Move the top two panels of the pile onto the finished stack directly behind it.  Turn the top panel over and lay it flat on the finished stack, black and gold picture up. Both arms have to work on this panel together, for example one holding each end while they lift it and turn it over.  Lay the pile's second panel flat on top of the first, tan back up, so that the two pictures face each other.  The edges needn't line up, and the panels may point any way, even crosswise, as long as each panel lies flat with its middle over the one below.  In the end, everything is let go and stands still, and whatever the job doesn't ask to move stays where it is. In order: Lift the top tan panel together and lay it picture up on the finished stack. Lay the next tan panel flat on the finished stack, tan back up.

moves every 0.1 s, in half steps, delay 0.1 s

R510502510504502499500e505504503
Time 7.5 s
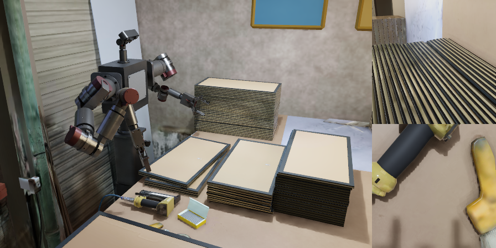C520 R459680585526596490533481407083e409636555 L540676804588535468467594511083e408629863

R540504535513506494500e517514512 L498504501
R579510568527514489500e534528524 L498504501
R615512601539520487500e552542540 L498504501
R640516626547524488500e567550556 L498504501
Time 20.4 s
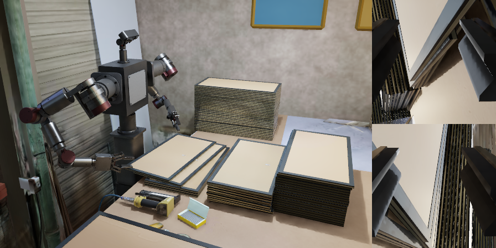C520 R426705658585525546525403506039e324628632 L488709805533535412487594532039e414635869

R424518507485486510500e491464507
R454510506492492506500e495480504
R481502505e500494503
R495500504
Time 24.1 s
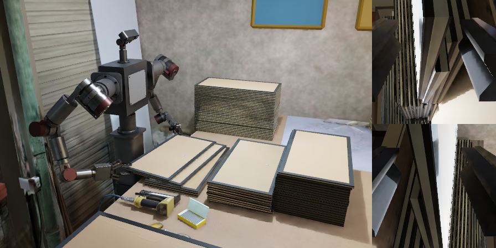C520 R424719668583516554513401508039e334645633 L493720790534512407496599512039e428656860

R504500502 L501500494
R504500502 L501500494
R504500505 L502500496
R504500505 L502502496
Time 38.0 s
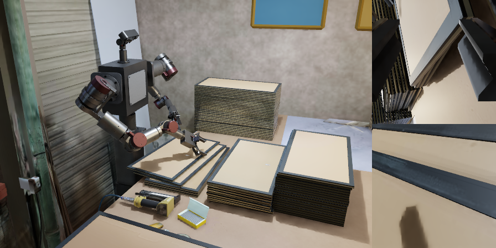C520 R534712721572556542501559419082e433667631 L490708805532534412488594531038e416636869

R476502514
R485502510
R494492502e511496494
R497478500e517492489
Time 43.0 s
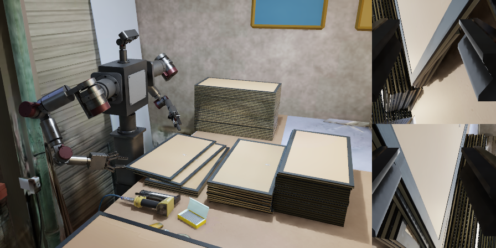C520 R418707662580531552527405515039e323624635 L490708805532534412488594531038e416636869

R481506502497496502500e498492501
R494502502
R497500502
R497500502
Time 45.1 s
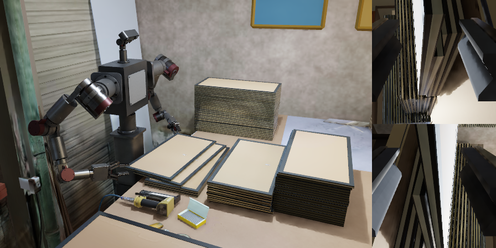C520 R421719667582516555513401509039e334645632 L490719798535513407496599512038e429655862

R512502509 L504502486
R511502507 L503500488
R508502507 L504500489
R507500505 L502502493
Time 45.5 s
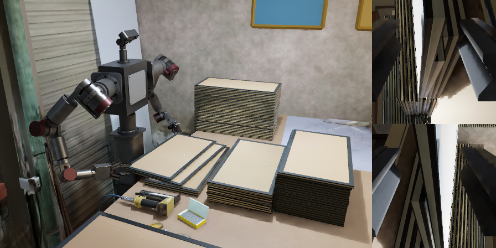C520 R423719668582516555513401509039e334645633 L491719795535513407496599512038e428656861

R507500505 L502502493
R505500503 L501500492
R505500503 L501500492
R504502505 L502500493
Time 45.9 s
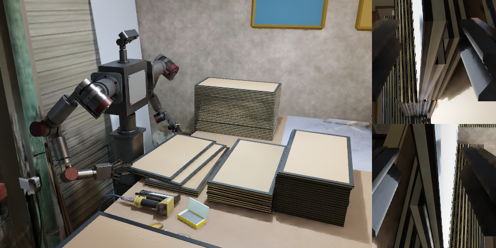C520 R425719669582516555513401509039e335646634 L491719794535512407496599512038e428656861

R504502505 L503502495
R505500503 L501502494
R505500503 L501500494
R504500505 L501500494
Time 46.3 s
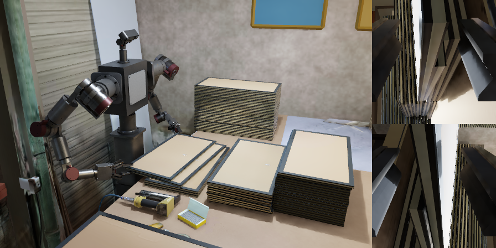C520 R426720669582516555513401509039e335646634 L491720793535512407496599512038e428656860

R504502505 L501500494
R502502503 L501500494
R504500502 L502500496
R505500503 L502502496
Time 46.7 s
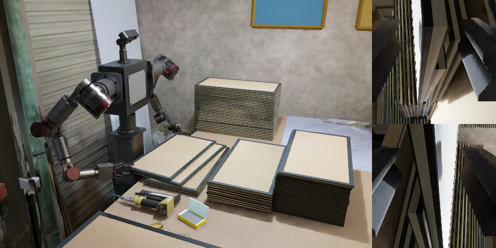C520 R426720670582516555513401509039e335646635 L492720792535513407496599512038e428656860

R504500505 L502502493
R502500503 L502500493
R502500503 L501500494
R502502503500500500462 L500500497500500500462
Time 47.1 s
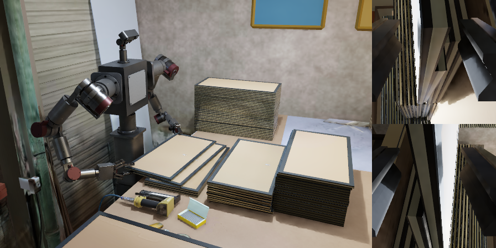C520 R427720671582516555513401509039e336647635 L492720791535513407496599512038e428657859

R501500502500500500462 L499500498500500500462
R500500500500500500474 L500500500500500500475
R500500500501500502484 L500500500500500500485
R500500500501500502484 L499500498500500500484
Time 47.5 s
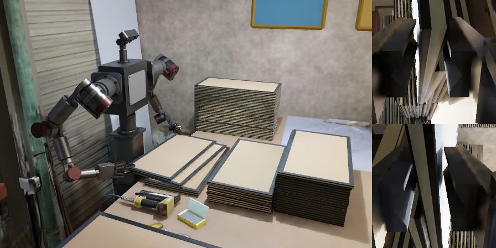C520 R428720671582516555513401509017e336647635 L492720791535512407496599512017e428657859

R500502500500500500484 L499500498500500500484
hold
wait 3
R502490493503496500490 L495492497500504503490
R504482486505490503490 L489482493499506506490
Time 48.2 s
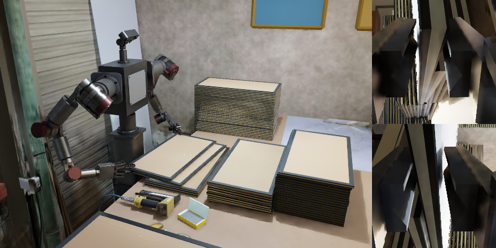C520 R428719671582515556513401508017e336647634 L493719790535512407495599511017e428656859

R504480482505488503490 L485478491501508504490
R504482482504488502490 L481480492501508504490
R504482482504488502490 L481480492501508504490
R505480481504488502490 L484480492501508504490
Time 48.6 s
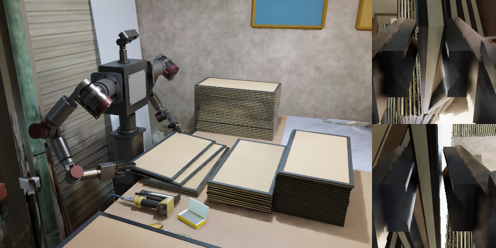C520 R429715667577514563515401505016e335647629 L490715788530513405491599511015e426654861

R503488485501492502490 L488486494501506502490
R501496494 L496494498
hold
hold
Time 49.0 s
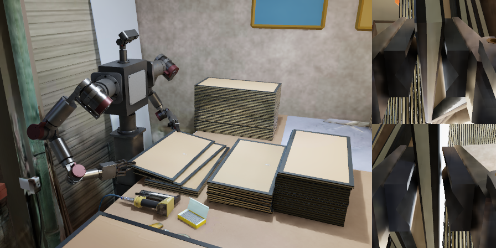C520 R430713666573514566516401503015e334647624 L488713787526514405490599512014e425652862

hold
R501492492503496500490 L493490495500504503490
R503482485505490503490 L488480491499508506490
R504478482505488503490 L485476491499510506490
R504480482504488502490 L485476491499508506490
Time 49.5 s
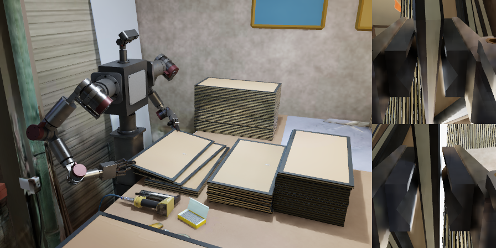C520 R430710664570513570518402501015e335647621 L487710786523514404488599511014e424651864

R505480481506488501490 L485476491499508506490
R504480482506490501490 L488478491501508504490
R505480483504490502490 L488480491501508504490
R506478482505488503490 L488480491499508506490
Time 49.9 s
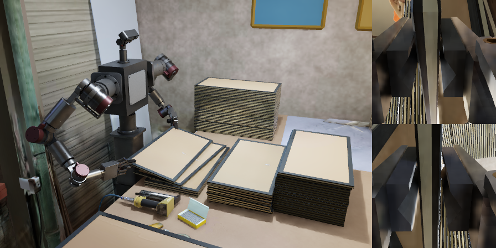C520 R430706660565511576520402498014e336649613 L484705784516514402483598512012e424648866

R508478481505488503490 L488478491498508504490
R507478479506490501490 L488476491498508504490
R505478481506490501490 L488476491498508504490
R506478482506490501490 L488478491498506504490
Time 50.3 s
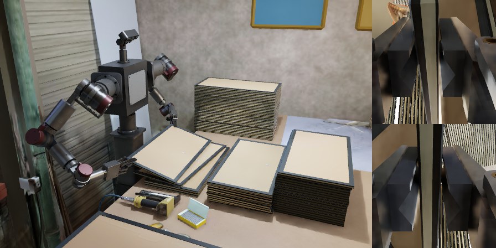C520 R432702657558510581524403494013e339650606 L481700781510514401478597511012e425647868

R506478482504488502490 L490478490498506504490
R506478482505488503490 L489476489497508505490
R506478482507490502490 L489476489498508507490
R506476482507490502490 L490476490498508507490
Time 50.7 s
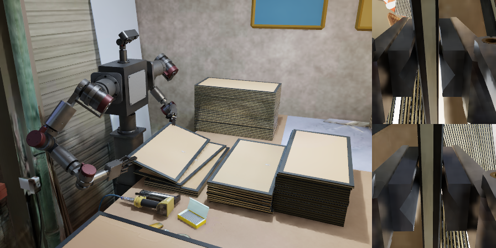C520 R433698653552507585527404492012e343651599 L479696779504513401474596511012e426645870

R506476482507490502490 L490476490497508505490
R506480482506490501490 L491478492498506504490
R505480483505490503490 L491478492498506507490
R505476483505490506490 L490476490498506507490
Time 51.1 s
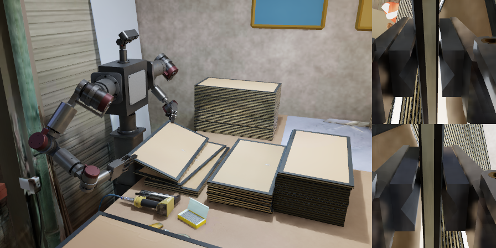C520 R434693650546504589530405489012e347653593 L476692777498511401469595511011e427644872

R506476482505488506490 L490474487498508507490
R506476482505488506490 L490474487499508508490
R506476482504488505490 L491474489498508507490
R504480486502492503490 L493480491498506504490
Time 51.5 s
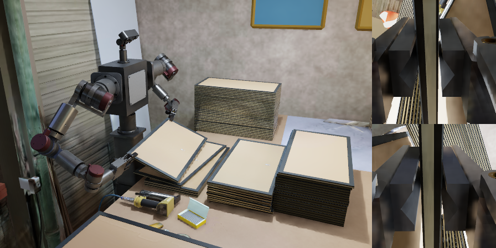C520 R435689646538503592536408488012e352653587 L474687775492510401463592512011e429643874

R504480486504492505490 L493480491498506507490
R503478485505490506490 L493476491497506510490
R506476482505488506490 L493474488498508507490
R506476482507488505490 L493474488498508507490
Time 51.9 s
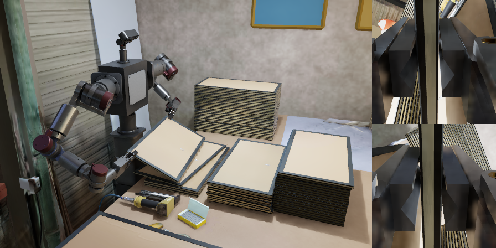C520 R436684643532501595542410487012e356653582 L472683773487508401458590513011e431643876

R506474482507488505490 L493474488496508508490
R504482489504492505490 L494482492497504505490
R503482488504492505490 L495482491498504504490
R502478486505490506490 L494476489497506510490
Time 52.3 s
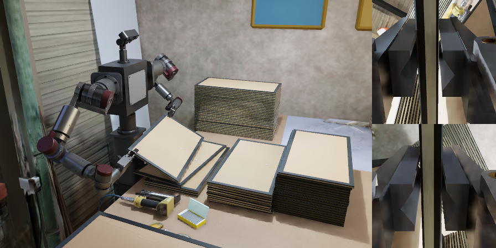C520 R437680640525499597547413487012e363654578 L471678770482506402453587514011e434643877

R503474485508490507490 L493474488497508510490
R502474483508490507490 L494474487496508508490
R502474483507490505490 L494474487496508508490
R503474485508490507490 L494474487495508509490
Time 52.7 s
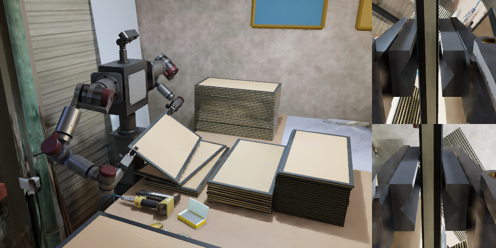C520 R437676637518495598553416486012e368655575 L469673768477502403446583515011e437644878

R503474485507490509490 L496474488496506511490
R503474485509490508490 L496474488496506511490
R500474484509490508490 L494474487496508511490
R500476487508490507490 L496478488495506509490
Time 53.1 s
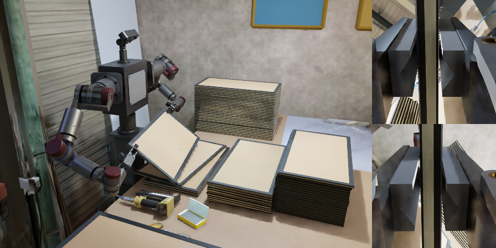C520 R437671634512490599560421485012e374655572 L468668765472498404440578515011e441646878

R500476487508492507490 L499476488495506509490
R502474486510492510490 L499474486497506512490
R500472484510490510490 L499474486496506511490
R500472484510490510490 L499474486494506512490
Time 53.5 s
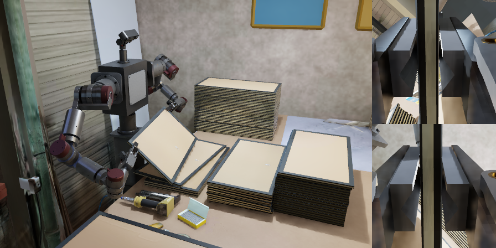C520 R437666631507485599566427484012e379656571 L468664762469493405433573517011e445648878

R500480490508494507490 L500480490495506509490
R500480490508494507490 L501480489496504511490
R500476487511492511490e520494487 L503478488496506514490
R502472486511492511490e522494485 L502474486496506514490
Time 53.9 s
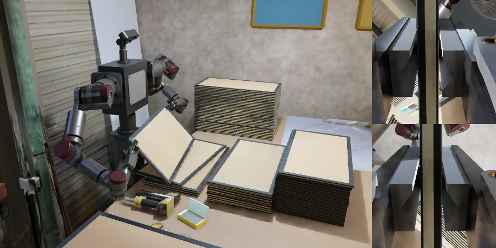C520 R437662628503478598572433483012e384656571 L467659760466487407427566518011e448650877

R502472486511492511490 L503474485496506514490
R503472485513492513490 L506474485495506517490
R503474485514492514490 L509476485495506517490
R504472486516494513490 L509474485495506517490
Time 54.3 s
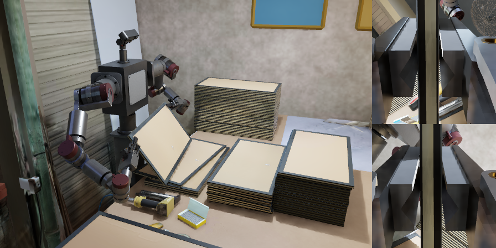C520 R438656625501470595579442481012e388656569 L468655757464480409420557519011e452653875

R504476489511494511490 L509478488496504514490
R504478489511494511490e511494491 L511480489497504515490
R507478487514496514490e509496493 L514480486496506518490
R509476485515496516490 L516478485495506519490
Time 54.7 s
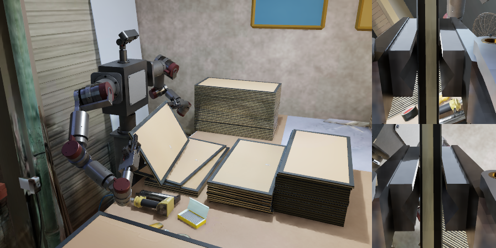C520 R439651623500461592585452480012e391657569 L470651754463474411415548521011e455656872

R507480489513496513490 L513482487497504515490
R508482491511496511490 L516482488497502515490
R513482490513496513490 L519482488495502517490
R514480489514498514490 L521482488496504518490
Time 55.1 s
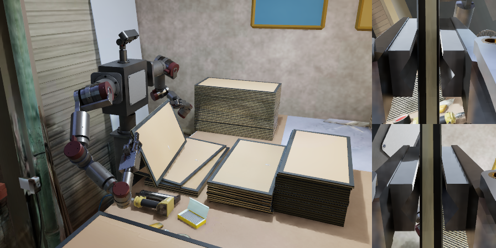C520 R441647620502453588590463478012e392657570 L474647752465468412410537523011e458659870

R513482490514498514490e500500497 L521484488498504517490
R514486492513498513490e502500496 L523486490497504515490
R518486491513498513490 L525488490497502515490
R520486490513498513490 L525488490498502517490
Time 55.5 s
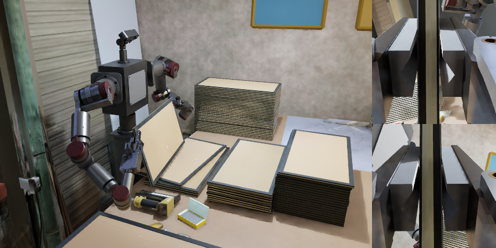C520 R444644618506445584593474476012e392658570 L478645749467462414407526525011e461661866

R518486491512498516490 L525488490496502518490
R513490494509498511490 L519490492497502512490
R515494496507500509490 L521492494499502511490
R521492494509500511490 L525492493498502514490
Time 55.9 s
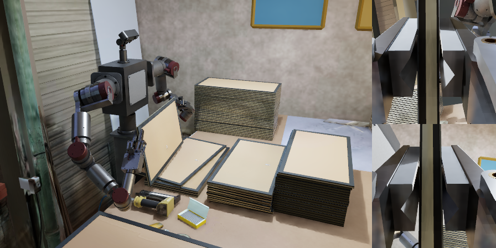C520 R448642617511440579595483475012e393659571 L483643748470458415405516526011e463663864

R523492494510500513490 L528492493498502514490
R523492494511500511490 L528492493498500514490
R523492494511500511490 L528494493498500514490
R513496497506500508490e499498496 L516496495499500508490
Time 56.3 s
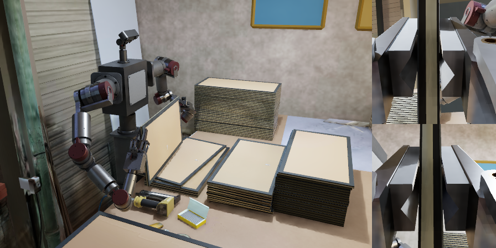C520 R452640616515436576596492474012e393660573 L488642746473455415404507526011e465665862

R513496497505500506490e498496494 L516496495499500508490
R519496495506500511490 L523496494499502511490
R526496495509500511490 L529496495498502514490
R525496496509500511490 L531498494500500513490
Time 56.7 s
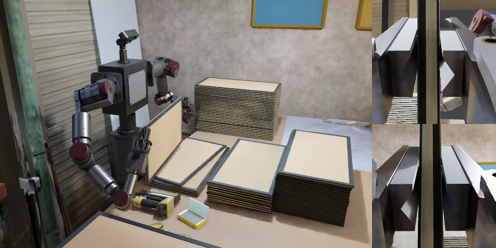C520 R456639614521434572596501473012e392660572 L493641745477452415404498527011e466666860

R525496496509500511490 L529498495500500513490
R522496495507500509490 L526496495499500511490
R523498497507500509490 L526498495499500511490
R526498497506500511490 L528498496499500511490
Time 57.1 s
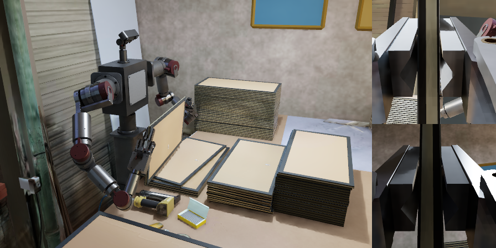C520 R462638613526432568596510473012e392661574 L498641744481450415404490527011e468667858

R528498496506500511490 L529498495499500511490
R525500496507502509490 L529500495500500513490
R525500496507502509490 L529500495500500513490
R526500497507500509490 L529500495499500511490
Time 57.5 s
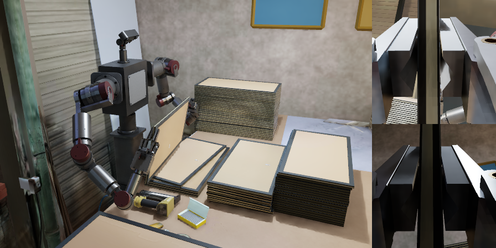C520 R467639613532431565594518473012e392662574 L504641743486448416406481527011e470667857

R520498497506500508490 L522498495499500508490
R520498497506500508490 L522500495499500508490
R523502497505500509490 L526502497500500510490
R526502497505502509490 L528502496499500511490
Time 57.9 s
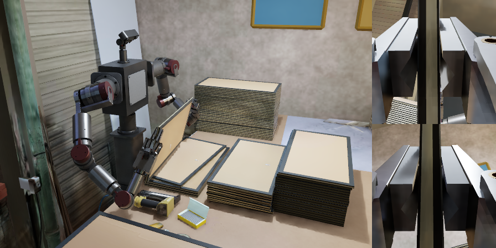C520 R472638612537430561593525473012e392662575 L510642743490447416407474527011e471668855

R526502497506502511490 L529502495499500511490
R526502497507500509490 L529500495499498511490
R528502496506500508490 L529502495500498510490
R528502496505500509490 L528502496500500510490
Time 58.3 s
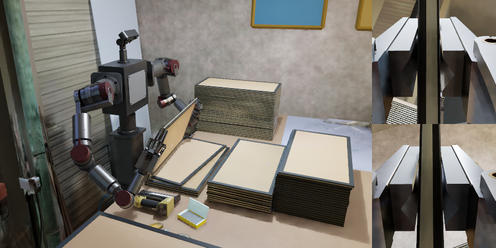C520 R477639611542431559591532473012e392663576 L515642742494446416409467527011e472669853

R526502497505502509490 L528502496500500510490
R526504497505502509490 L528504496500500510490
R526504497507500509490 L529504495500500510490
R526504497506500508490 L529504495500498510490
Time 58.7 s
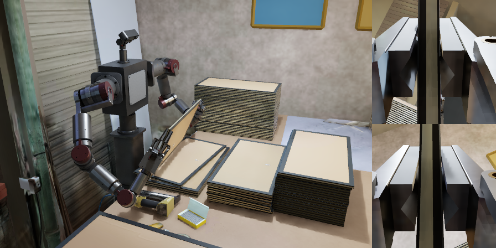C520 R484640610548432555588540473012e392663576 L522643741499447415412460527011e474669852

R526504497505502509490 L528504496500498510490
R528504496505502509490 L528504496499500511490
R526504497505500509490 L529504495499500511490
R519502498505500506490 L522502495501500507490
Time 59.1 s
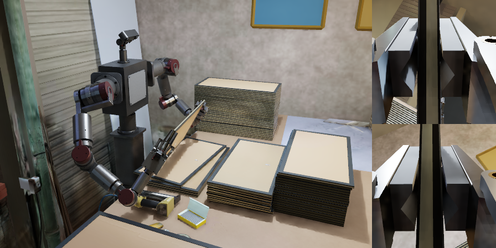C520 R489641609553433552585547474012e392663577 L527644740504447415416453526011e475669851

R519504498505500506490 L520502497501498507490
R524506499503500508490 L525504496499498508490
R526506497505502509490 L528506496500498510490
R526506497505502509490 L529506495500500510490
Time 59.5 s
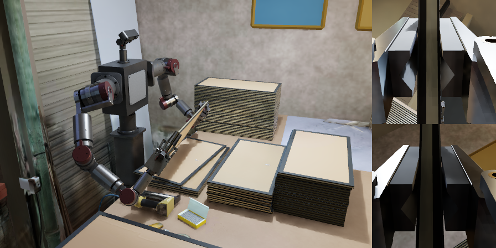C520 R494642608557435550582552475012e393664577 L532645740508447415419447525011e477670849

R526506497505500509490 L528506496500500510490
R526506497505500509490 L528506496500498510490
R526508497505502509490 L528506496500498510490
R522506498505502506490 L523504494501500507490
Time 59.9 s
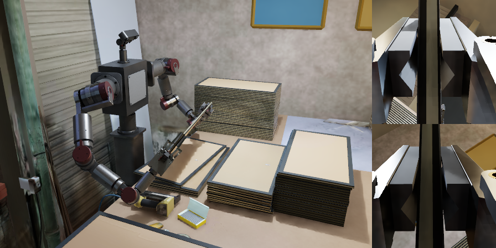C520 R500644608562437547577558476012e393664577 L538647739512449415423441524011e478670848

R522506498505500506490 L523504494501498507490
R525508496503500508490 L526506495499498508490
R526508497503500508490 L526508495499498508490
R526508497503502508490 L526508495502498509490
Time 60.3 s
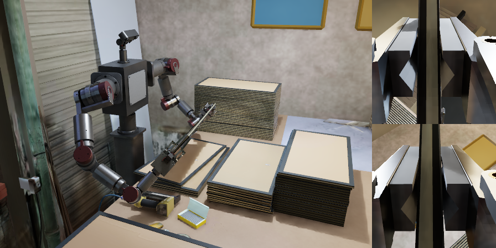C520 R505645607566440545574563476012e394664578 L543649738517450415426436523011e479670847

R526508497505502509490 L528508496500498510490
R526508497505500509490 L528508496500498510490
R525508496503500508490 L528506493500498510490
R523506497503502508490 L523506494501500507490
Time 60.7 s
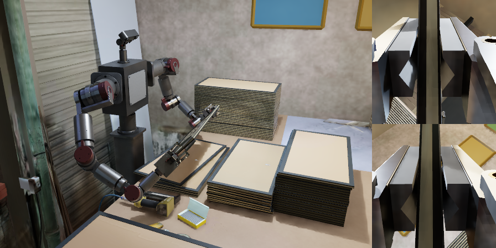C520 R511648605570443542569569478012e394664578 L549651737521452415431431522011e480670846

R523508497503502508490 L525506496501500507490
R523510497503500508490 L526508495501498507490
R525512496503500508490 L525510493502498509490
R525512496505500509490 L528508493500498510490
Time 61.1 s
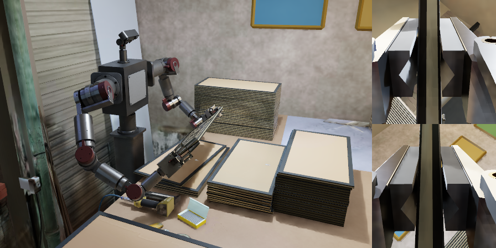C520 R515650605574446540565573479012e395664578 L554653736525454415436427521011e482670844

R526510497505502509490 L528508493499498508490
R525510496503502508490 L526508495501498507490
R525510496505500506490 L525508493502498509490
R523508497505500506490 L523508494502498509490
